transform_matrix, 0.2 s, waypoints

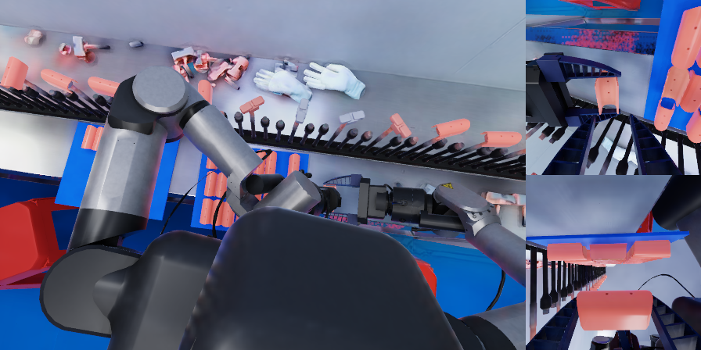R 240 -132 100, -8 91 -41, -100 -9 0, 76. L 237 -109 150, 27 -38 -88, -9 90 -42, 44. Camera 122 20 864, 18 4 -98, 23 -97 0
right matrix: 0.035 -0.996 -0.082 0.240 -0.408 -0.089 0.908 -0.132 -0.912 0.002 -0.410 0.100; gripper: 0.076
left matrix: -0.959 -0.088 0.268 0.237 -0.190 0.904 -0.383 -0.109 -0.209 -0.418 -0.884 0.150; gripper: 0.044

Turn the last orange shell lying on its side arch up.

right matrix: 0.411 -0.908 -0.079 0.240 -0.343 -0.235 0.910 -0.132 -0.845 -0.346 -0.408 0.100; gripper: 0.065
left matrix: -0.958 -0.087 0.274 0.237 -0.190 0.907 -0.376 -0.111 -0.216 -0.413 -0.885 0.164; gripper: 0.045
